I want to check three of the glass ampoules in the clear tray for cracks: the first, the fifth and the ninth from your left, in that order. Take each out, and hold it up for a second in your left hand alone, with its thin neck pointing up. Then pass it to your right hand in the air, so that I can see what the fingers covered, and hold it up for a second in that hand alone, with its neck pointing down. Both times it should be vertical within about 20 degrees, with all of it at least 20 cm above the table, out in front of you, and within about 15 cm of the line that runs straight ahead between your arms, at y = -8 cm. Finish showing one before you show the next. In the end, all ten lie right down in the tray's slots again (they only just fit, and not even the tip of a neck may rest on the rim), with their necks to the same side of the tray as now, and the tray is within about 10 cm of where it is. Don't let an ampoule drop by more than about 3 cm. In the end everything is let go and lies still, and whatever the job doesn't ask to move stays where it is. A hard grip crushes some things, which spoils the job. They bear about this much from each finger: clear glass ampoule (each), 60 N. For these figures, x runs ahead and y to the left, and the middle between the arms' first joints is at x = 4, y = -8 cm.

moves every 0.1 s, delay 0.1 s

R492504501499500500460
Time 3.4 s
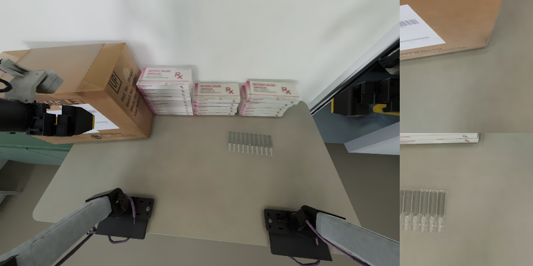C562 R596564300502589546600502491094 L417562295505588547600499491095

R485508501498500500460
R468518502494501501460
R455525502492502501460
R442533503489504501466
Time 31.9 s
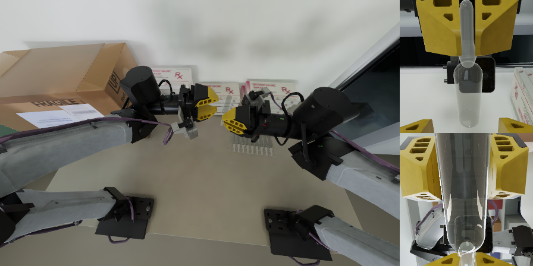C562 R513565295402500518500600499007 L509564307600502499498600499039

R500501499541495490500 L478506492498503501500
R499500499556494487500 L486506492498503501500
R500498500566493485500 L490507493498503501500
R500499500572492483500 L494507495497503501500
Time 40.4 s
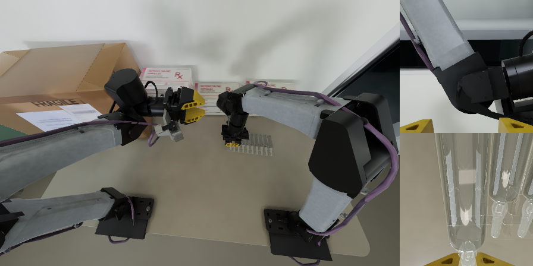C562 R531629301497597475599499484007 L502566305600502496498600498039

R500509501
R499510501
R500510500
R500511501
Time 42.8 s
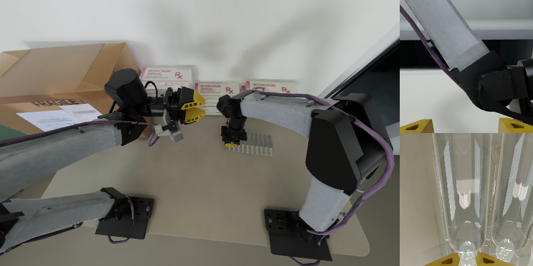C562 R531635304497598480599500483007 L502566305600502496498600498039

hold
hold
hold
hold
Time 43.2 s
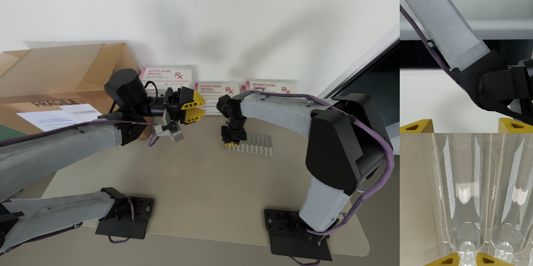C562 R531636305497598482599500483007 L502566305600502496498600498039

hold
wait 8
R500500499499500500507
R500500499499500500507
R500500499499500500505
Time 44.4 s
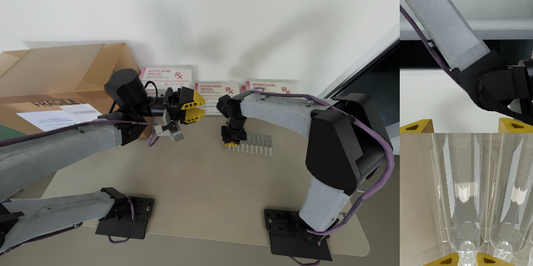C562 R531636305498598481599499483012 L502566305600502496498600498039

hold
hold
hold
R499492503
R498484504
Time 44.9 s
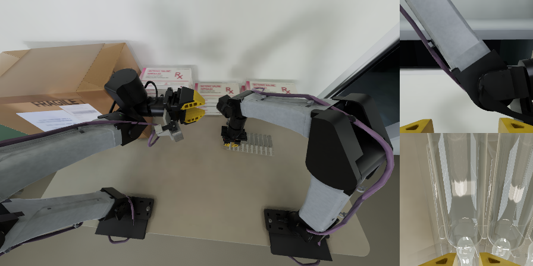C562 R531635305498598481599499483012 L502566305600502496498600498039

R499479503
R502478500
R511471495500500499500
R519462494
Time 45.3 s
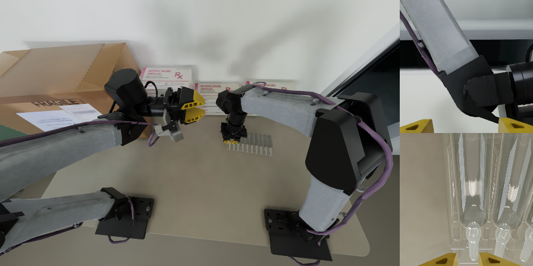C562 R531631305498598480599499483012 L502566305600502496498600498039

R532457492503500500500
R542454492505499501500
R551472491505499501500
R554494487503498499500
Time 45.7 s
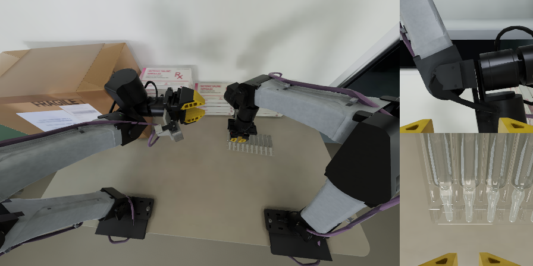C562 R540619304496598483598501481012 L502566305600502496498600498039

R542517488502497498500
R527527496504496499500
R513525504506496500500
R506520509508497501500
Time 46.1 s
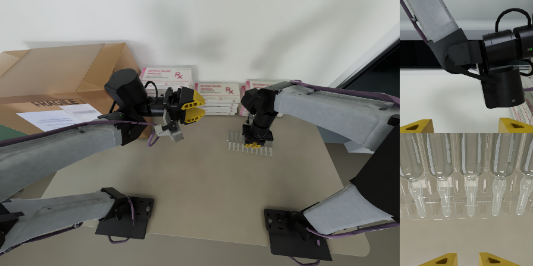C562 R550626298498598479598498482012 L502566305600502496498600498039

R504512511508498501500
R505509509506499500500
R505505507505499500500
R506503505504499499500
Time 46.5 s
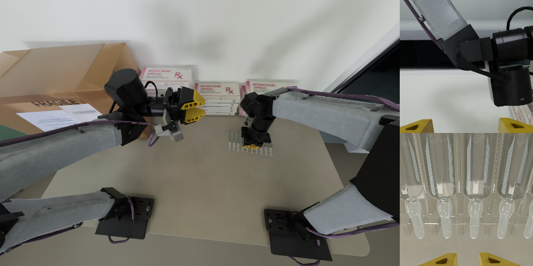C562 R549629300497599483599500483012 L502566305600502496498600498039

R507503503
R507502502
R506502502
R505501501
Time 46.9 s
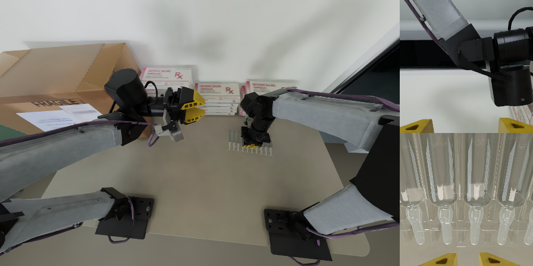C562 R550630300498599484599499484012 L502566305600502496498600498039

R503499502
R502498502
R501497502
R500497501
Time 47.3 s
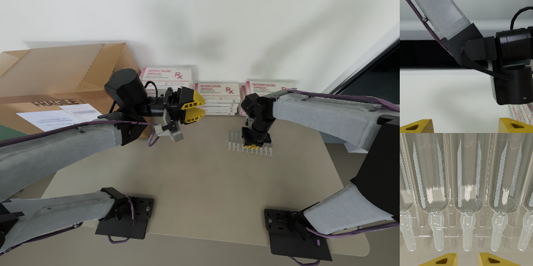C562 R551630300499599485599499484013 L502566305600502496498600498039

R500497500
hold
hold
hold
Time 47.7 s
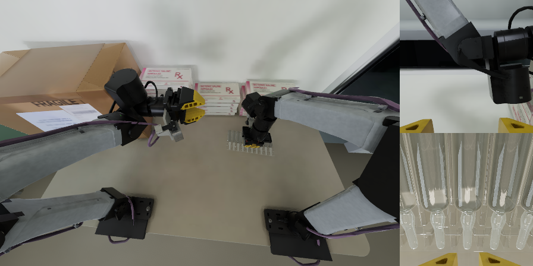C562 R551630301498599486599499484013 L502566305600502496498600498039

hold
R500503499499501500500
R500506500
R499509501499502500500
R499511502499503501500
R499513502499504501500
R499513501499504500500
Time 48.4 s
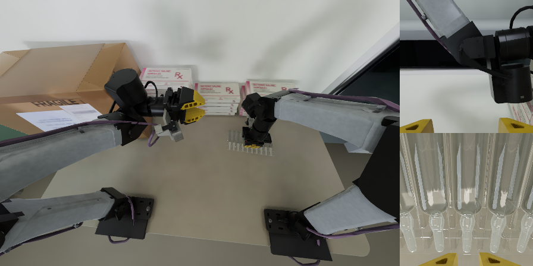C562 R552631301498599487599500484012 L502566305600502496498600498039

R498514501498503500500
R498516501498503500500
R498518500498502500500
R499518499497502500500
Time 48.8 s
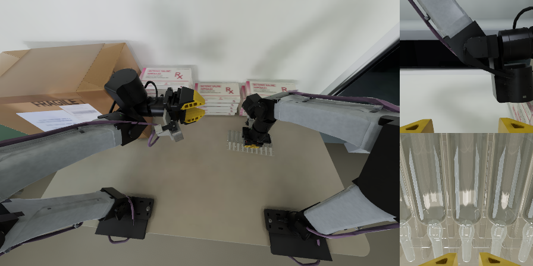C562 R551632301498599488599500483012 L502566305600502496498600498039

R498514499497502500500
R498511500498502500500
R498509499498502500500
R499509499497502500500
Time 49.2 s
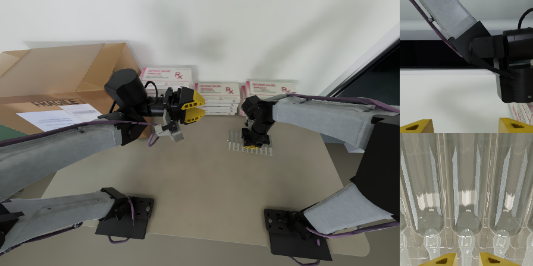C562 R551634301498599488599500483013 L502566305600502496498600498039

R499508499497502500500
R499507499498502500500
R498504500
R498501501
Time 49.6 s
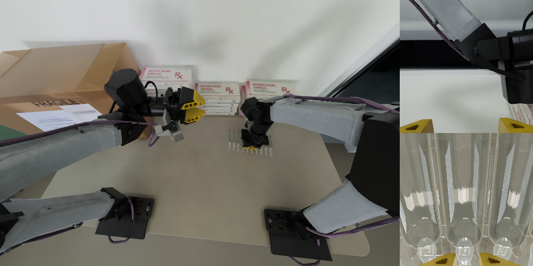C562 R552636301498599486598499482013 L502566305600502496498600498039

hold
hold
hold
R500501499499500500493
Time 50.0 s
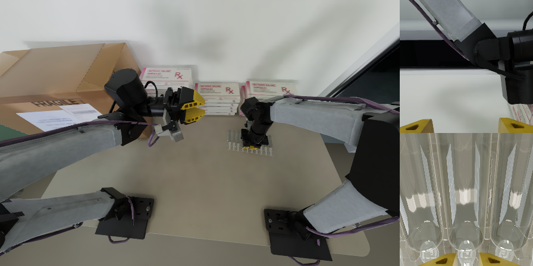C562 R551636301498599486598499481013 L502566305600502496498600498039

R500500499499500500493
hold
hold
hold
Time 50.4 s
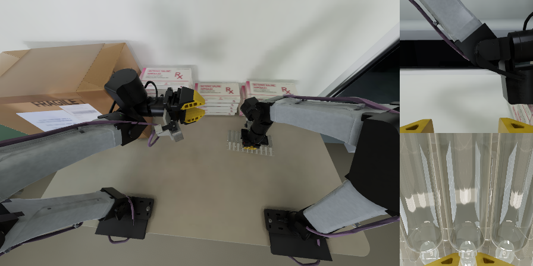C562 R551636301498599486598499481007 L502566305600502496498600498039

hold
R500496501
R499492502
R499484502
R499477502
R494463501502500506500
R489450500504500511500
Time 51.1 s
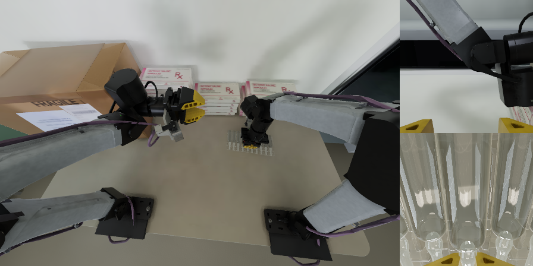C562 R551633302497599484598499481007 L502566305600502496498600498039

R479433498507501524500
R471420497511502535500
R461413494513502546500
R453412490514501554500
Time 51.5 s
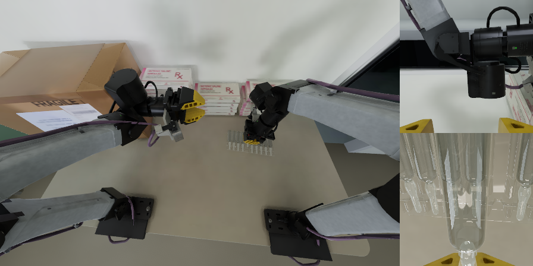C562 R544613301470595493593527477007 L502566305600502496498600498039

R447414488514500559500
R444418486515499562500
R444421489515500561500 L501500500
R446420493517500560500 L502501500
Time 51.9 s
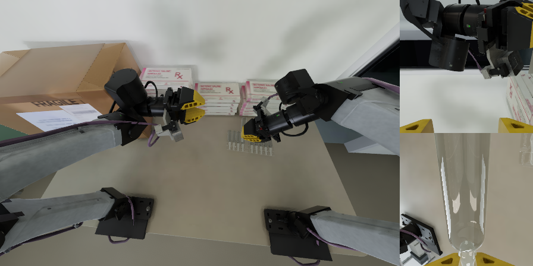C562 R533595297430571502569569477007 L502566305600502496498600498039

R452422497518500555500 L504501500
R456422499519499551500 L506501500
R464428501518499543500 L509501500
R470432500518499538500 L513501501
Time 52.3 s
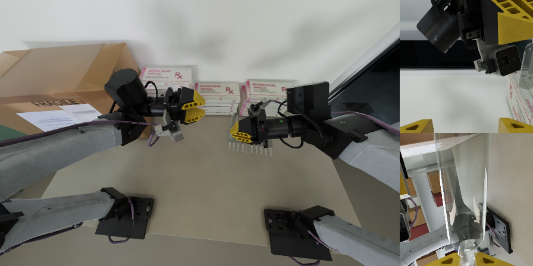C562 R520582295405530512527594480007 L503566304600502495498600498039

R478438497517499531500 L515501502
R484443495517499525500 L516500504
R491450495517499518500 L516497505
R496460496515499512500 L517495505
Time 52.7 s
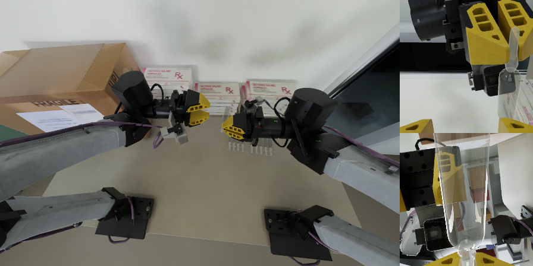C562 R514573296401509514506598484007 L507567303600503494497600497039

R499471495513499508500 L517496505
R499478494511499506500 L518497505
R499482494510499504500 L518497505
R499484494509499504500 L518496506
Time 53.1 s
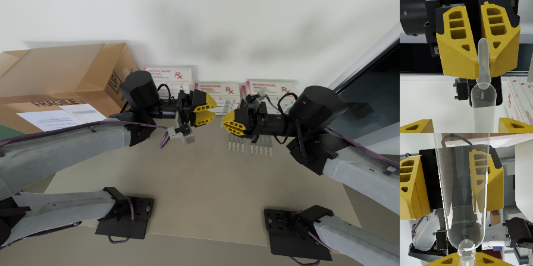C562 R514570296401504515502599488007 L511567303600503494497600497039

R500486494509499503500 L519496505
R500488495507500503500 L520496505
R500492497505500502500 L520496505
R500496499 L520496505
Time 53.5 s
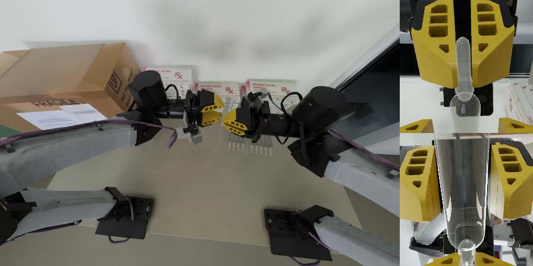C562 R514566295401500514499600495007 L516567303600503494496600497039

L516496506
L512496505
R500502501 L508497505
R500502501 L506496505
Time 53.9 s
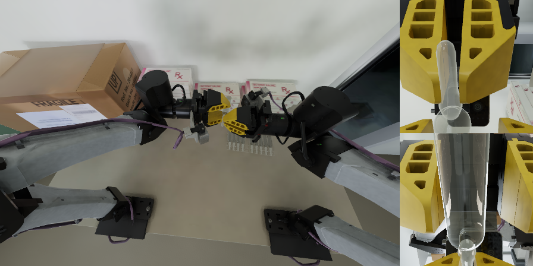C562 R514566295401499514499600496007 L519567303600503495496600497039

R500502501 L506496504
L506496504
L505497504
L504497503
